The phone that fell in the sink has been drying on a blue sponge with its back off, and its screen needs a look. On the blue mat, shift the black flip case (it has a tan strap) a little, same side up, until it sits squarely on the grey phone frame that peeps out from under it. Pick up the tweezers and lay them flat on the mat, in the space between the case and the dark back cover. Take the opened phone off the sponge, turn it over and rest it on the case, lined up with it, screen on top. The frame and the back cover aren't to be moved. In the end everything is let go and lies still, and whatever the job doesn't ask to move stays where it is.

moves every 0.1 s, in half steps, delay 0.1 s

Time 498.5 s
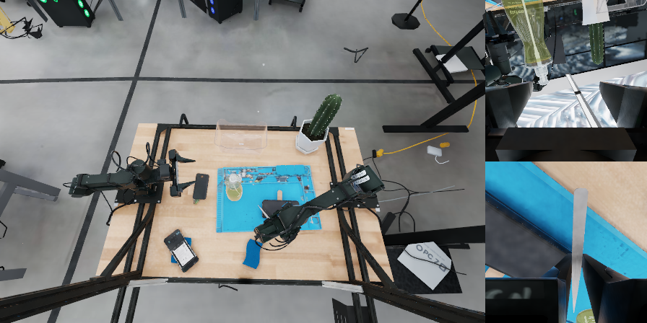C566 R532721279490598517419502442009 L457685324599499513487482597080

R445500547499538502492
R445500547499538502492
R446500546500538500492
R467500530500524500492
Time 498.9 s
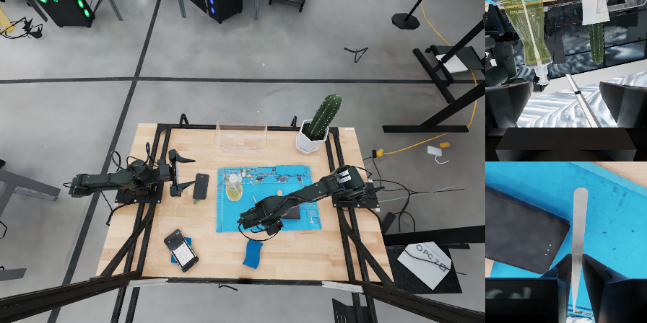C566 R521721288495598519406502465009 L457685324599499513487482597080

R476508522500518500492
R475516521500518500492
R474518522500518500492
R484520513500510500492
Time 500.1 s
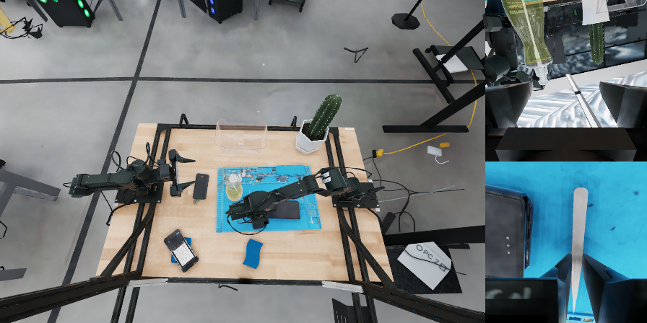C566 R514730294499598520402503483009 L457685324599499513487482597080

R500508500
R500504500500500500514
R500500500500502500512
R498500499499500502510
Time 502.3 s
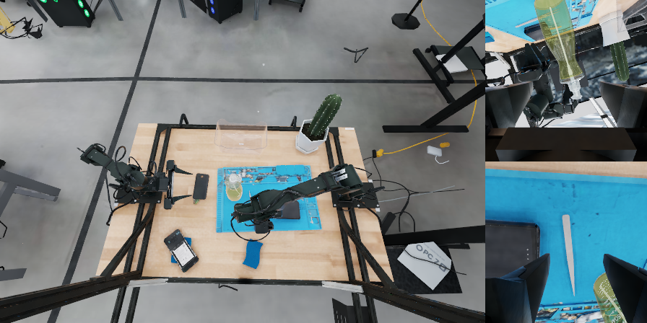C566 R516716285488599507401489495049 L453691309597525505504468595080

R505464460475520521500 L482524441516510534500
R503466469475520521530 L482526441516510534500
R502470473475520521530 L482528441516512534500
R499472483472522521520 L482526438516512534500
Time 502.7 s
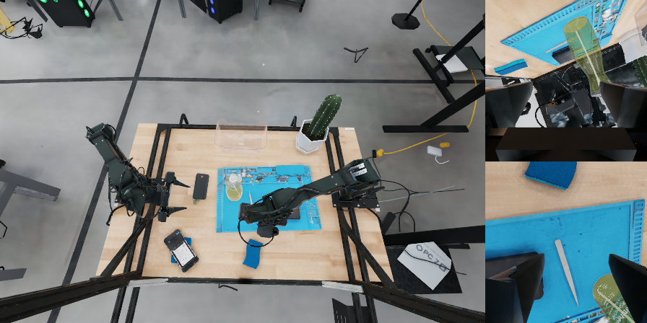C566 R516709278474596493404475512068 L449697297588547501519461590080

R499474489472520521500 L482526438517512535500
R498478490473520519500 L482526438517512535500
R496478492475520521500 L480528439516512534500
R496476492475520521500 L479526438516512534500
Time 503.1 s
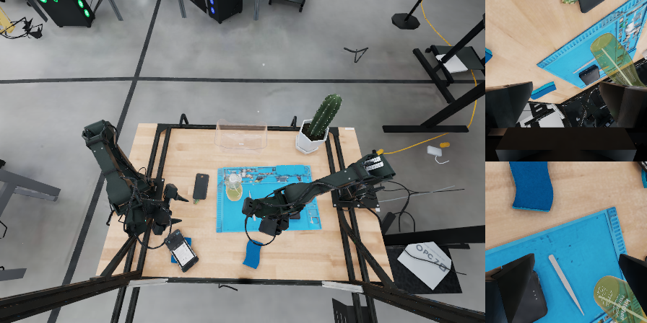C566 R516704276458589481412465531079 L446703285574567502537456582080

R496478492475520521500 L480528439514512536500
R498478493475520521500 L480526439516512537500
R498478493474522522500 L480526439517512535500
R497476495474522522500 L479524438516512534500
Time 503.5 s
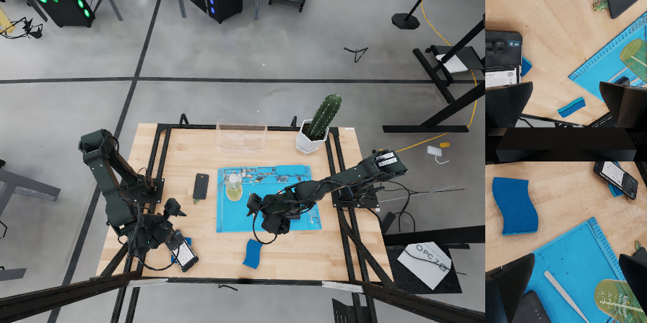C566 R515699274442577474423460550079 L441708273556583506553459574080

R496476492475520521500 L479526438516512534500
R496476492475520521500 L471538450516512534500
R497478495473520519500 L461550462516512534500
R498486496484512513500 L471536481510508522500
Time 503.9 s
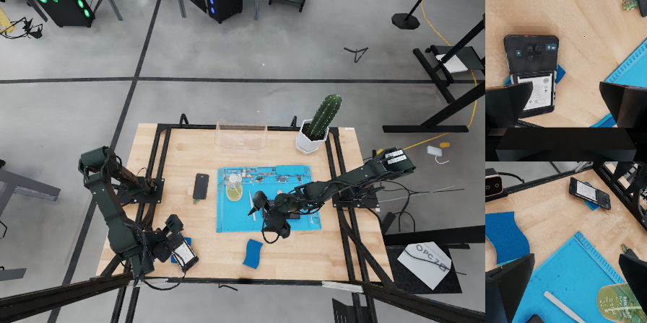C566 R514695273428563471438460567079 L436715262536593512568465565080

R498486499485512511500 L472538492507506516500
R498484496483514514500 L463552500509506518500
R498486496484512513500 L465550502509506518500
R498484496483514514500 L482524500504504508500
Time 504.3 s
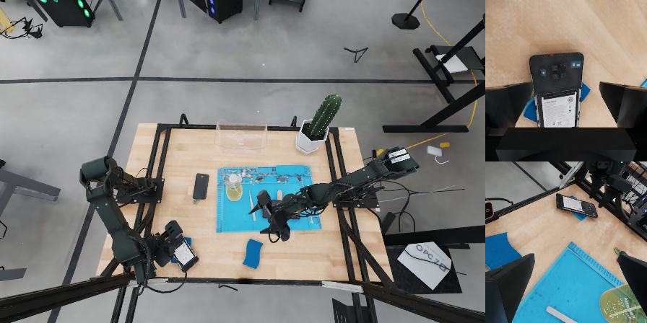C566 R514692272420552472448463577079 L429724261524596516575471560080

R498480496477518518500 L497506500
R498476496472522521500
R498478496474520522500
R497476495475520521500
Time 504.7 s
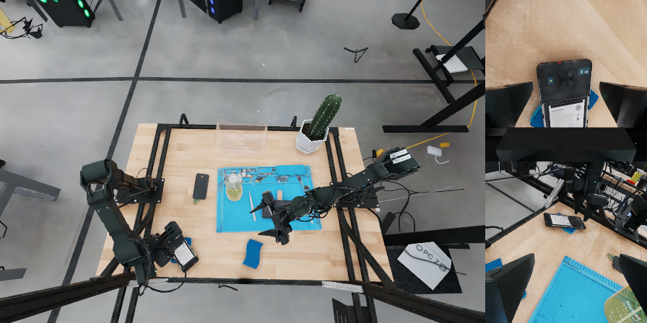C566 R513687271411537475463469588079 L428725261522596517576472558080

R497478495473520519500
R497478495473520519500
R498480496475520521500
R500488500484514513500
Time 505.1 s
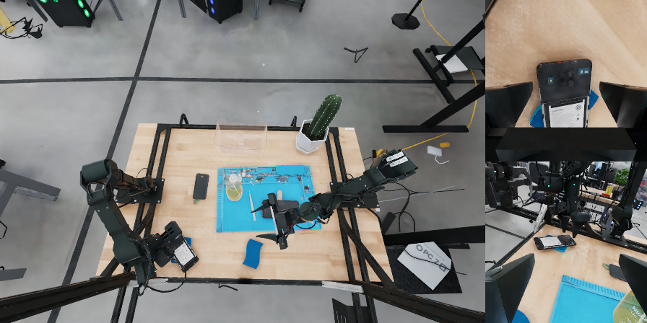C566 R512683270403520483480481596079 L428725261522596517576472558080

R498490499487510510500
R498488499487510510500
R500488497485512511500
R500490500489510509500
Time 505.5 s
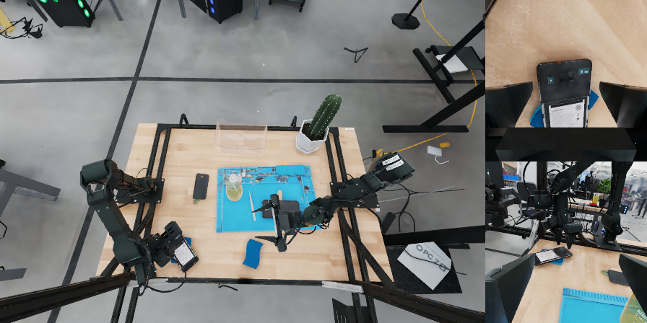C566 R512680269401510490489489599079 L428725261522596517576472558080

R498492499491508508500
R498492499491508508500
R498490499488508508500
R498492499489508507500
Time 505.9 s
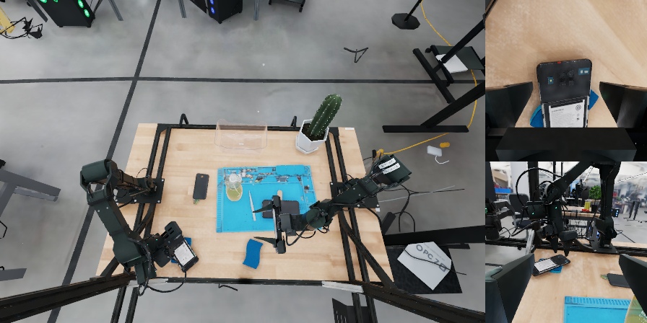C566 R512678269400504496495495600079 L428725261522596517576472558080

R500498497495504503500
hold
hold
hold
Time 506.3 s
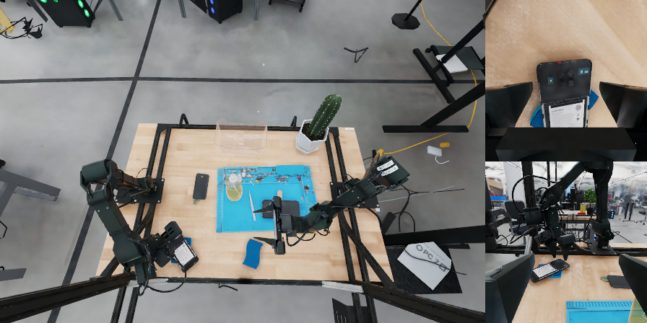C566 R512677268400501499498498600079 L428725261522596517576472558080

hold
L500504500
L500508497
L500510497
L501510496
L501510498
L500510500
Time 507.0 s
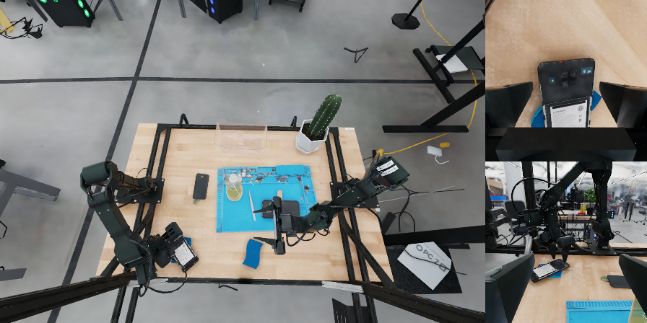C566 R512677268400501498498498600079 L428727260522596517576472558080

L499510502
L499510502
L499510502
L500512500
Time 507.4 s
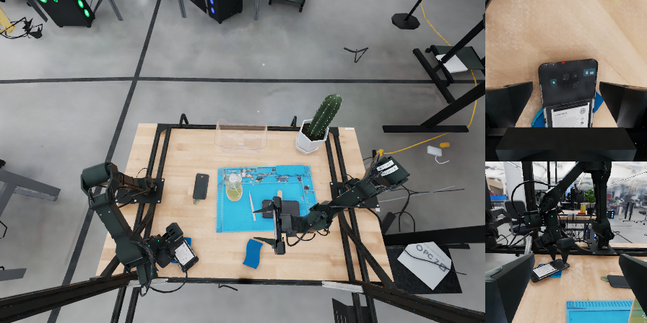C566 R512677268400501498498498600079 L428729260522596517576472558080

L500512500
L500510500
L500510503
L500510503
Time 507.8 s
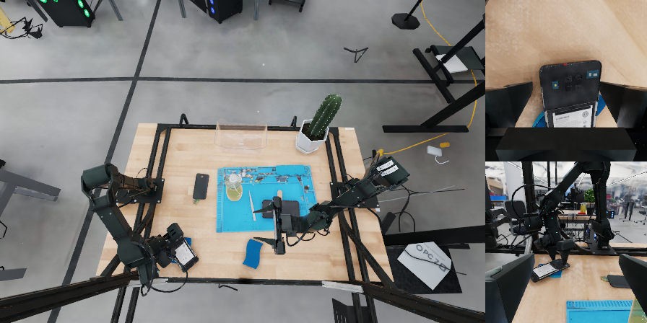C566 R512678268400501498498498600079 L428731260522596517576472558080

L499510502
L500500500
L500500500
L501500498
